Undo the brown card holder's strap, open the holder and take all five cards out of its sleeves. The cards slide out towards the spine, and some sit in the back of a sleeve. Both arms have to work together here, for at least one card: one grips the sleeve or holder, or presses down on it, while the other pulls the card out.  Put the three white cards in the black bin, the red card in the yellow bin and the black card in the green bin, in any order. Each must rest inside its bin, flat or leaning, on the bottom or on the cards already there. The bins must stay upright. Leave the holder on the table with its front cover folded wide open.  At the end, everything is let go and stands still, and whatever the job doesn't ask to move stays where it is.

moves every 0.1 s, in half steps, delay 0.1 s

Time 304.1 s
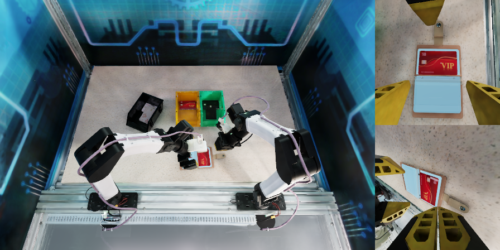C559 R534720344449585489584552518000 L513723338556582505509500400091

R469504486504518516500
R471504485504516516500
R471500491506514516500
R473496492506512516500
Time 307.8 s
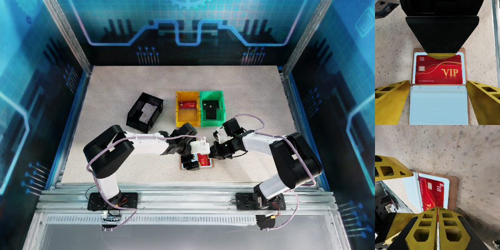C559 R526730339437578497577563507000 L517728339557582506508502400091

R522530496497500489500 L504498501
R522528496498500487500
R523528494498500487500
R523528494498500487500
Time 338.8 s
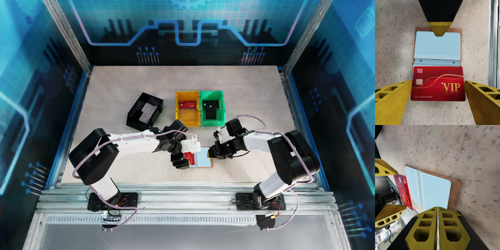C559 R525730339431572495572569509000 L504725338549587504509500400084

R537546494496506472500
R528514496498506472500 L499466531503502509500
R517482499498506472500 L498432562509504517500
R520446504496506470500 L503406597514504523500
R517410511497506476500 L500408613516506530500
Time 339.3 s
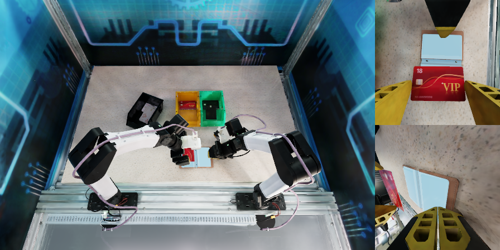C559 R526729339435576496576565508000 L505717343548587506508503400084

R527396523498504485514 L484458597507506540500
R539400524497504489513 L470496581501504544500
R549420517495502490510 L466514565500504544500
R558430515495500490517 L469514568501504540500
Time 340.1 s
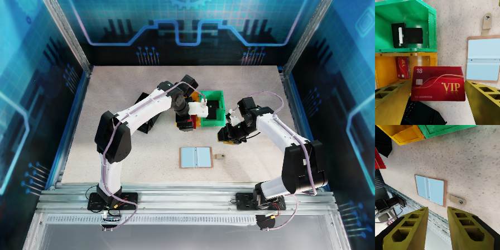C559 R539708350444583500583556504029 L506701374531594515502516401084

R506486485495492496500 L479528563500504527500
R503488490496496499500 L487528580503502526500
R501486496 L484540587502500521500
R501486498 L482552582496500520500
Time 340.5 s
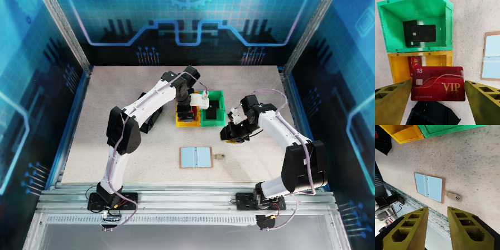C559 R541706348445584497583555506029 L506700385525595518500519402084

R499486502 L483552564495500517500
R499488504 L485564556495500515500
R499492504 L484572545494502515500
L491562537494502513500
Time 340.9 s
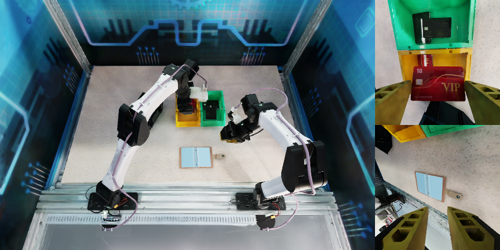C559 R541705348445584496583555506029 L506705397523596518499519402084

L492570527494500513500
L488572511494500513500
L490572505495500511500
L492566506497500510500
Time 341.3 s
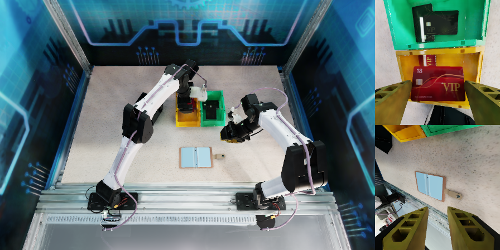C559 R541705348445584496583555506029 L505710400521597516498517401084

L497550516502498507500
L502538521505498504500
L502534521507498504500
L499542518505498504500
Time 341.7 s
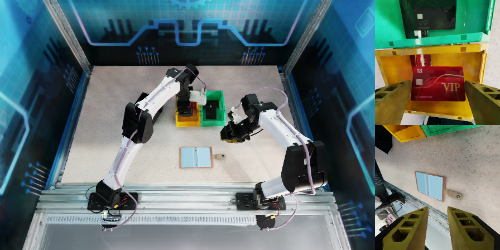C559 R541705348445584496583555506029 L504715399519597514497515401084

L497544516503498505500
L497536518505498504500
L500530521508498502500
L497528516505498504500
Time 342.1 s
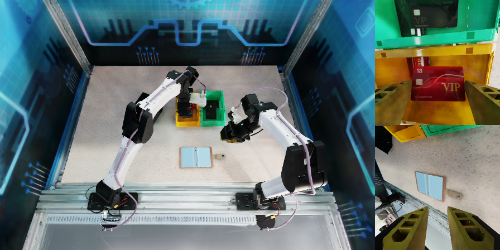C559 R541705348445584496583555506029 L504720399519597513497514401084

L499518516505498504500
L499510516507498504514
L499510516505498504507
L499510516505498504505
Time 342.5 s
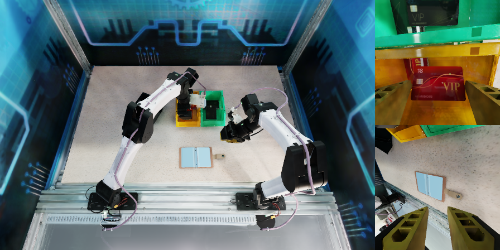C559 R541705348445584496583555506029 L504721399519597513497514401091

L499510516505498504500
L499510516505498504500
L500510515
L500514508
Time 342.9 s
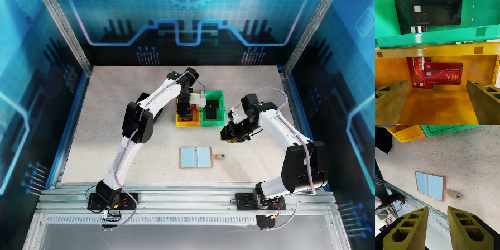C559 R541705348445584496583555506029 L504720401518597516498516401091

L499518502
L498516499
L499510498
hold
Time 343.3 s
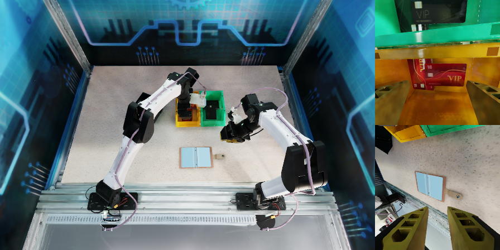C559 R541705348445584496583555506029 L504723401517597516498516401091

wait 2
L499460481
L498420464
L499386441499500498500
L496352424
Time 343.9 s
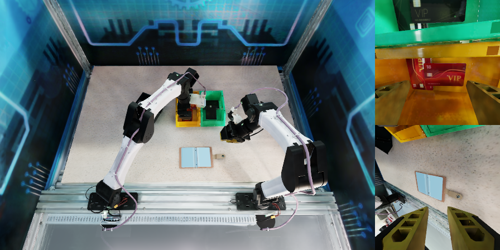C559 R541705348445584496583555506029 L503721400516598514498515401091

L501364434502500494500
L494384421499498489500
L483416411493496489500
L475436401489496488500
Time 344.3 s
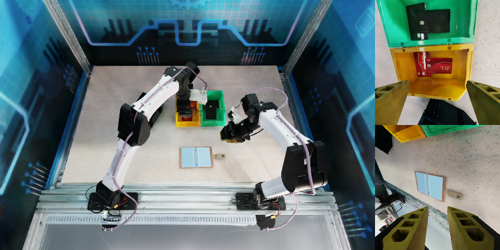C559 R541705348445584496583555506029 L502706391517597515499516401091

L471442408489496480500
L467448415492496472500
L459456421493496469500
L476460449496496472500
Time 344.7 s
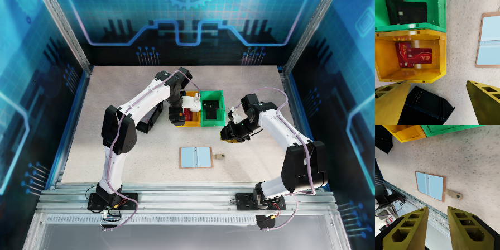C559 R541705348445583496583555506029 L495703379521597509500509400091

L474460455498496470500
L474462446497496468500
L464466431493498469500
L479460450495500474500
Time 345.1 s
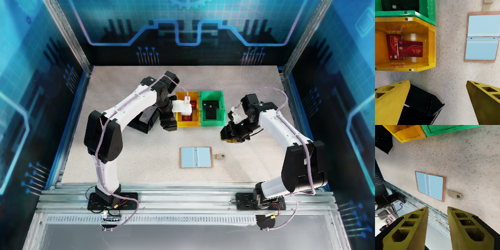C559 R541705348445583496583555506029 L486701370530595506506504400091

L494454457499502475500
L500460452499504477500
L494466444496504480500
L494462450497502480500
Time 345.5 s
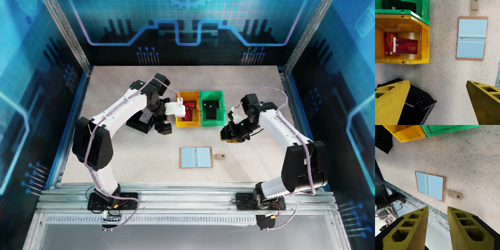C559 R541705348445583496583555506029 L484698365537593505508502400091

L496462457497502482500
L497468460496502484500
L497472462496502486500
L496476459495502488500
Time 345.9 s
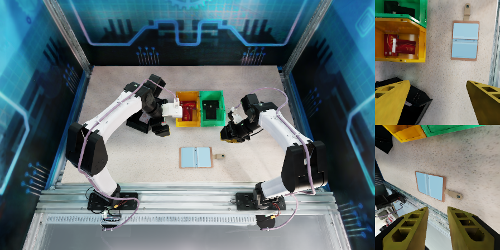C559 R541705348445583496583555506029 L483695363540591505509502400091

L494476457495502488500
L494474457495502488500
L495476461495502488500
L498478466497502491500
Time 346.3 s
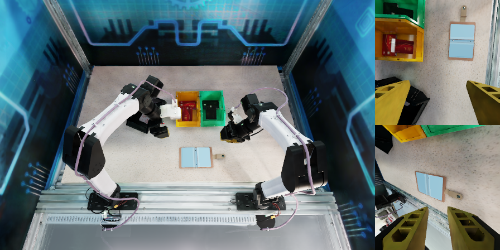C559 R541705348445583496583555506029 L482694361543590505509501400091

L498482470497502491500
L500484471496502493500
L500484471496502493500
L500484471496502493500
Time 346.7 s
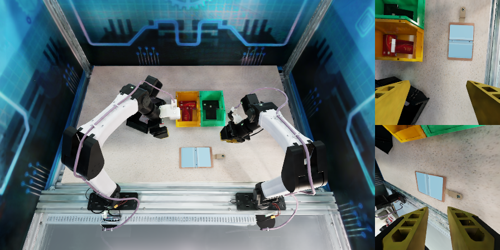C559 R541705348445583496583555506029 L482694360543590505509501400091

L501484475496502493500
L501490484
L499498489
L498506493
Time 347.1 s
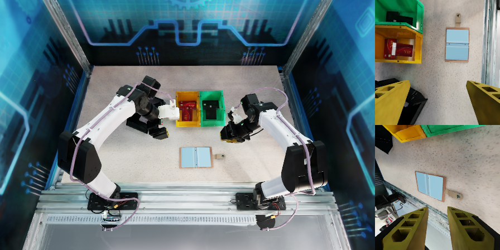C559 R541705348445583496583555506029 L483691358547588505508501400091

L497504497
L496504499
hold
hold
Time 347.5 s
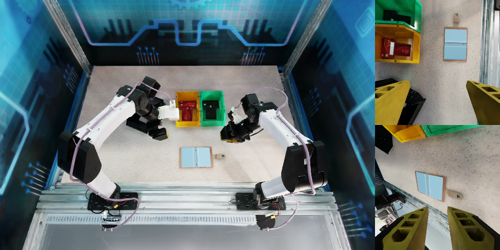C559 R541705348445583496583555506029 L482692357547588503508499400091

hold
hold
hold
hold
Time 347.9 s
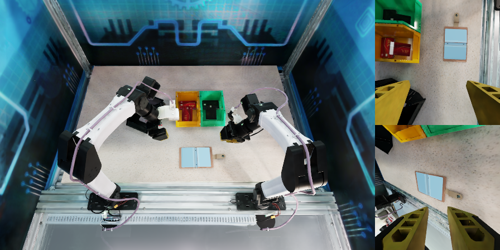C559 R541705348445583496583555506029 L482692357547588503508499400091

hold
hold
hold
hold
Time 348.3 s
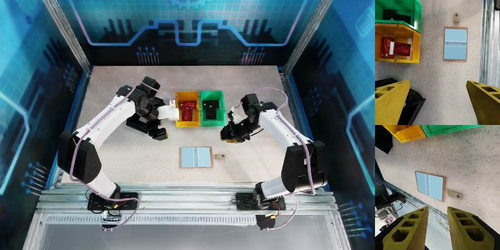C559 R541705348445583496583555506029 L482692357547588503508499400091

hold
hold
hold
hold
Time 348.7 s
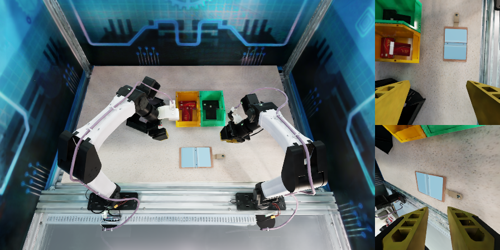C559 R541705348445583496583555506029 L482692357547588503508499400091

done
